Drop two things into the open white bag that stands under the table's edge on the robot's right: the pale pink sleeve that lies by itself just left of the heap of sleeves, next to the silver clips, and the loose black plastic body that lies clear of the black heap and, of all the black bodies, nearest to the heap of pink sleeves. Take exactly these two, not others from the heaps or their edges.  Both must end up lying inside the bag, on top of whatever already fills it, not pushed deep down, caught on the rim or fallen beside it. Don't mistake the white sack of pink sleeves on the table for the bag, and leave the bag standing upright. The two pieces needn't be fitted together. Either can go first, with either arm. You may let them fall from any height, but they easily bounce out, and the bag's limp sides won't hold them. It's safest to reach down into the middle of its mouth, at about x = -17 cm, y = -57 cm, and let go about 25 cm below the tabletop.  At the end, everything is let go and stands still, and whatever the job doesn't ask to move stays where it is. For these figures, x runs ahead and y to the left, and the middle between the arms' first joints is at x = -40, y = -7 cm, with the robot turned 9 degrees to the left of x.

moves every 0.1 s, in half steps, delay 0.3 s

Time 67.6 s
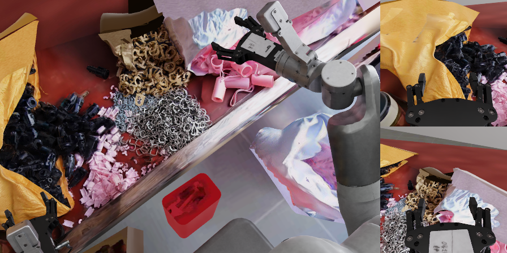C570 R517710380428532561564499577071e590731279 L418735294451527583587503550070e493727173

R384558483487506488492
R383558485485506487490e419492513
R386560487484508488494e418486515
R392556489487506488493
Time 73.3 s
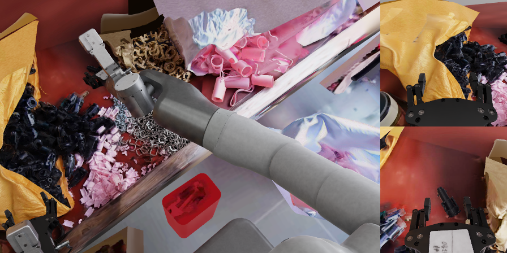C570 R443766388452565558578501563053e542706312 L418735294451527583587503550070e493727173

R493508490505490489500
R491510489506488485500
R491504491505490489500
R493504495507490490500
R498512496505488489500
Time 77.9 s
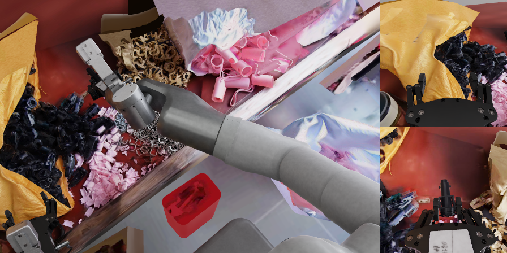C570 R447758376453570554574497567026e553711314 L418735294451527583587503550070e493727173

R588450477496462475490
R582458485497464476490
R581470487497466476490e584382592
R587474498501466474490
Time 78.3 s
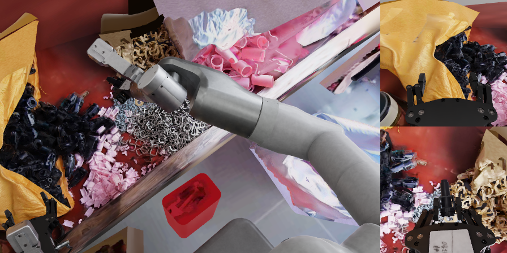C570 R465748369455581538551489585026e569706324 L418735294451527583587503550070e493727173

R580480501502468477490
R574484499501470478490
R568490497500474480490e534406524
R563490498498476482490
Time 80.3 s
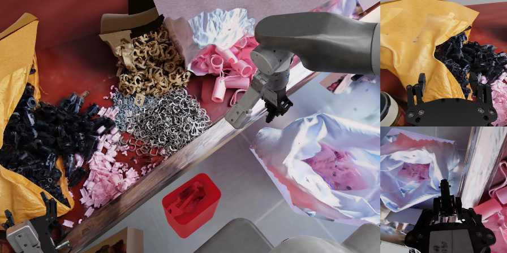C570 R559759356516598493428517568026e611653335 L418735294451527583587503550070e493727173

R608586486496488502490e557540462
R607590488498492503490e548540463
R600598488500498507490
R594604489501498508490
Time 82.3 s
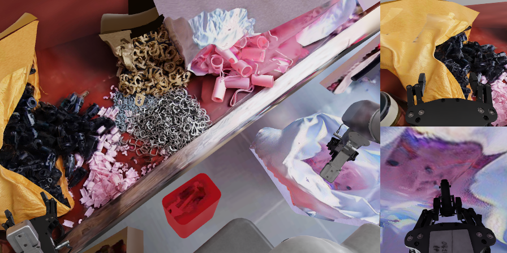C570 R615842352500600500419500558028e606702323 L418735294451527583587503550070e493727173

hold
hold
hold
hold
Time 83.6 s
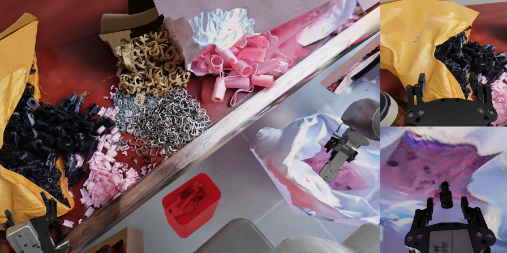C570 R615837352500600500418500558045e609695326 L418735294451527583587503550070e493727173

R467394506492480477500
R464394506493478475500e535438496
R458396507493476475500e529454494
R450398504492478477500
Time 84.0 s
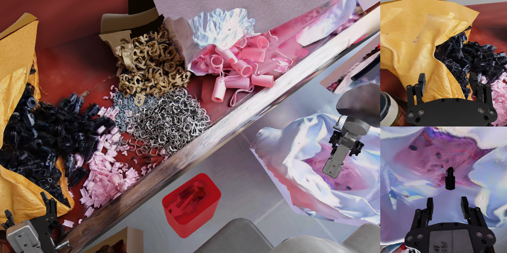C570 R614818351518598495414518547045e616679330 L418735294451527583587503550070e493727173

R444394506489476477500
R438392507489476477500
R426392511490476480500
R417396509489476485500
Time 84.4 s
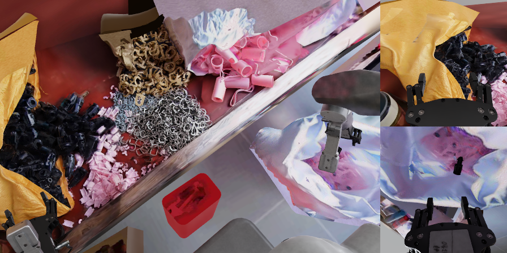C570 R607796351540592493413540529045e618671330 L418735294451527583587503550070e493727173

R413408512493482493500
R416418511494486498500
R414420517496488502500
R405416526498490506500
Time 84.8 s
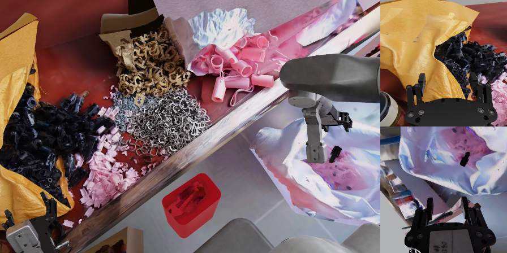C570 R592775352552585492416552513045e612664334 L418735294451527583587503550070e493727173

R393426526500494514500
R389436531503496520500
R382452534504502525500
R376462539505506531500
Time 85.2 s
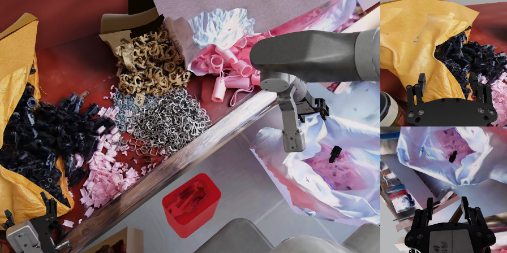C570 R573759354548588492413548506045e601653339 L418735294451527583587503550070e493727173

R375480544508508537500
R377490547509510539500
R390504547507510532500
R400514547506510529500
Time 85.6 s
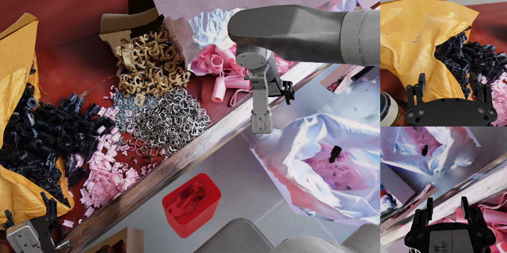C570 R551752361530595494405531510045e595649340 L418735294451527583587503550070e493727173

R423520538505508523500
R442520532504506518500
R463516520502504511500
R480510510
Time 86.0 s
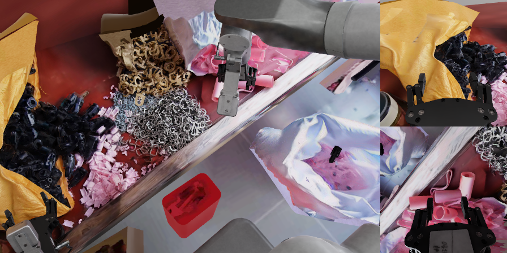C570 R529752371507600498402507518045e589651341 L418735294451527583587503550070e493727173

R490506503
R493504500
R497502498
hold
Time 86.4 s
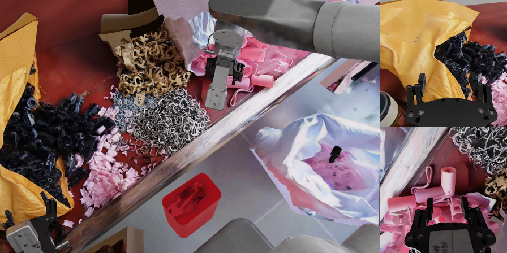C570 R522754375500600500402500521045e585653342 L418735294451527583587503550070e493727173

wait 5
R497518498499502502500
R495536494
R499556494500504500500
R501568498501506498500
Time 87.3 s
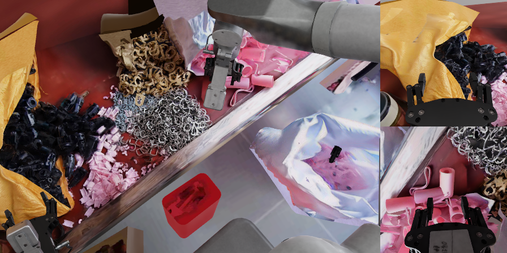C570 R521756375499600500402499521045e584654342 L418735294451527583587503550070e493727173

R506560499
R506548499
R504534501
R504526501
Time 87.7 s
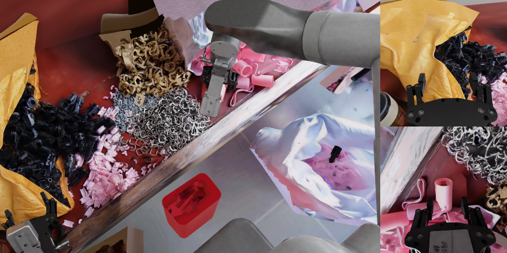C570 R520767374498600499403499524045e582659342 L418735294451527583587503550070e493727173

R506518502
R506514502
R504508501501500498460
R504504501501500498460
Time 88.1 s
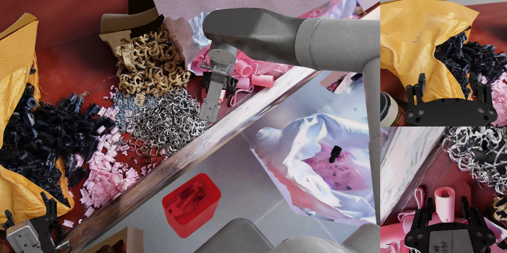C570 R520772374498600499403499524045e579662342 L418735294451527583587503550070e493727173

R503502502500500500468
R503502502500500500473
R503502502501500498473
R503502500501500498473
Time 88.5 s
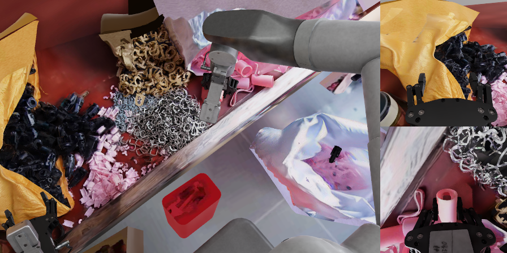C570 R520773374499600500403499524028e579663342 L418735294451527583587503550070e493727173

R503500500
hold
hold
hold
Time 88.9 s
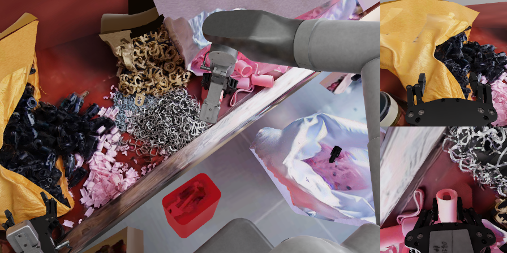C570 R520773374499600500403499524028e580662342 L418735294451527583587503550070e493727173

R506480499
R508460499
R527434493498502496490
R549420483497504490490
R580430474495506479490
R606446462492508470490
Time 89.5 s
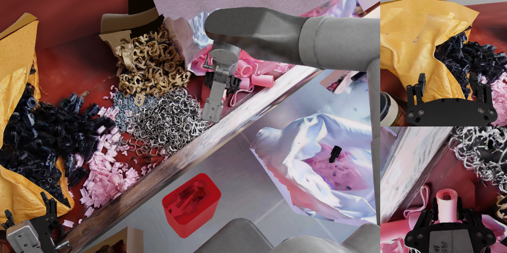C570 R524767372502600499403502524028e584659342 L418735294451527583587503550070e493727173

R617474456491512464490
R619492457492512463490
R620512456493512465490
R622524457496514468490
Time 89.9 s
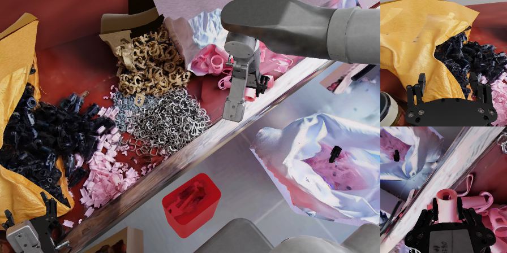C570 R543757367520598494406521529028e592653341 L418735294451527583587503550070e493727173

R620542456498514472490
R616554455500514476490
R610566456503516485490
R605574460506514492490
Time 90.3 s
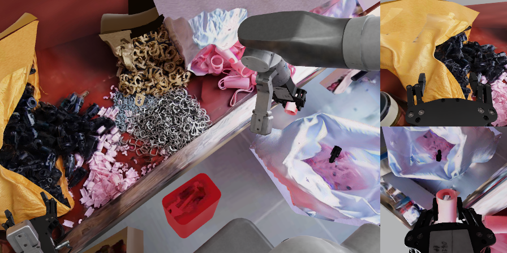C570 R568760358543589488418544536028e598653340 L418735294451527583587503550070e493727173

R602584460507514500490e571548472
R594592462507516507490e577552464
R584602462507518517490
R577606469512516521490
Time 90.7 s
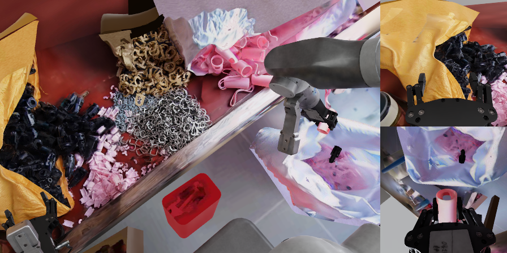C570 R591774351550586488426550546028e607659337 L418735294451527583587503550070e493727173

R570604474513516524490
R565604475510514527490e538536468
R556600481510512527490e526542474
R550600482510512527490
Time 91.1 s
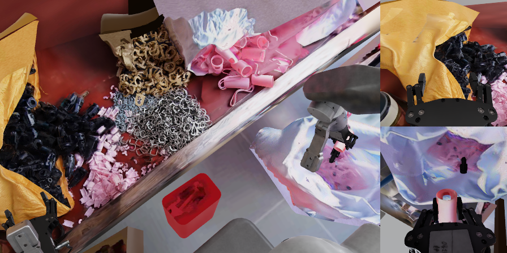C570 R606796345536593491426534557028e619667331 L418735294451527583587503550070e493727173

R542602483507510527490
R535606486506508526490
R531598491504506518490
R525590493503504512490
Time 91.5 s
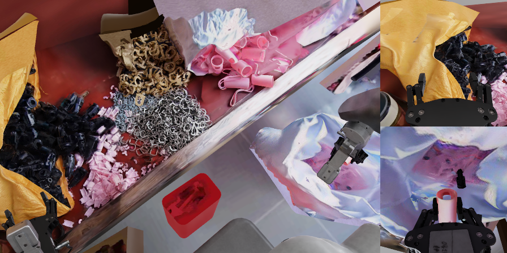C570 R615820342510599497426509567028e621678327 L418735294451527583587503550070e493727173

R512568497503502507490e477574474
R510552497e483558476
R501532498
R497518500
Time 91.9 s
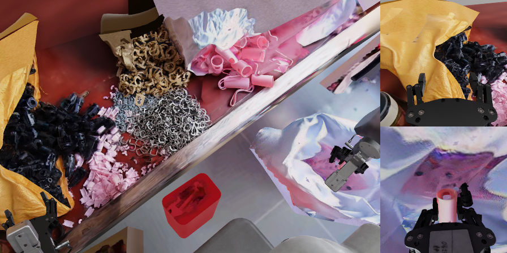C570 R620837341500600500427500569028e615692325 L418735294451527583587503550070e493727173

R495506504502500501519
R494502505502500501519
R493500503500502503516
R493500503500502503505
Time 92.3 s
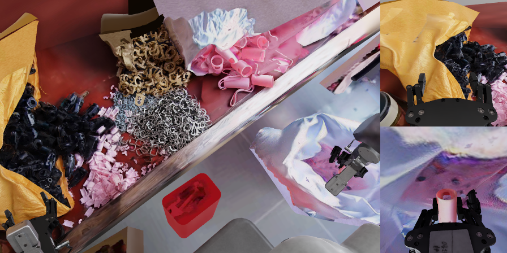C570 R622842341501600500427500569029e613699322 L418735294451527583587503550070e493727173

R495500504
R494500505
R495500504
R496500502
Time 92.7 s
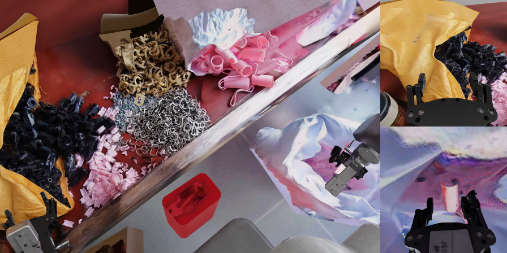C570 R621842340500600500428500569046e613699322 L418735294451527583587503550070e493727173

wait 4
R500484500
R500466500
R503438502
R504420501
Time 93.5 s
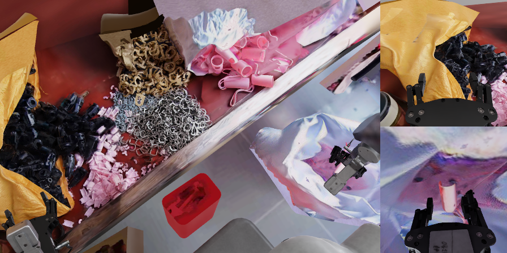C570 R620841340499600500428499569046e614696322 L418735294451527583587503550070e493727173

R503404502
R500396503
R500408503
R498426503
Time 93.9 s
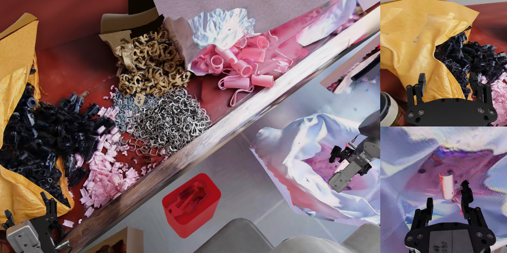C570 R620828340499600500428500569046e621685324 L418735294451527583587503550070e493727173

R498452503
R498470506
R500486503
R500496503
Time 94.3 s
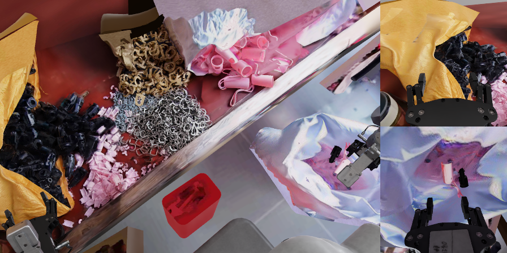C570 R621812340499600500428500569046e630670321 L418735294451527583587503550070e493727173

hold
hold
hold
hold
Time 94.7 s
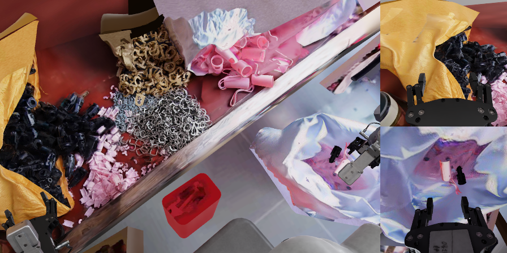C570 R620809341499600500428499569046e632667319 L418735294451527583587503550070e493727173

hold
hold
hold
hold
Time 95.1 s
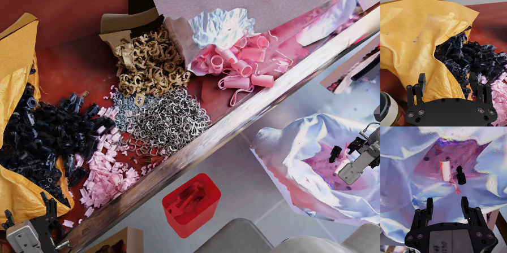C570 R620809341499600500428499569046e632667319 L418735294451527583587503550070e493727173

hold
hold
hold
hold
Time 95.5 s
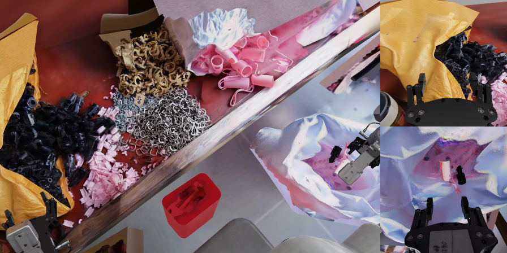C570 R620809341499600500428499569046e632667319 L418735294451527583587503550070e493727173

done
